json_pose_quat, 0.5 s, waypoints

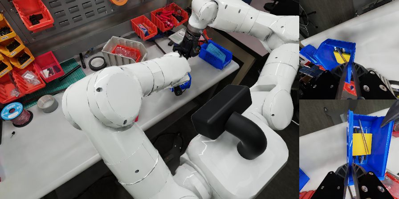R 430 -319 132, 7 16 -98, 39 90 18, 5. L 372 -190 131, 37 -42 -83, 39 88 -27, 7. Camera 20 238 781, 42 -35 -84, -64 -77 -1
{"right": {"position": [0.430, -0.319, 0.132], "rotation": [0.018, 0.203, 0.975, 0.088], "gripper": 0.005}, "left": {"position": [0.372, -0.190, 0.131], "rotation": [0.225, 0.161, 0.944, -0.182], "gripper": 0.007}}

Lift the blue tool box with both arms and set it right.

{"right": {"position": [0.433, -0.344, 0.082], "rotation": [0.020, 0.207, 0.974, 0.087], "gripper": 0.000}, "left": {"position": [0.376, -0.215, 0.080], "rotation": [0.225, 0.160, 0.943, -0.185], "gripper": 0.000}}
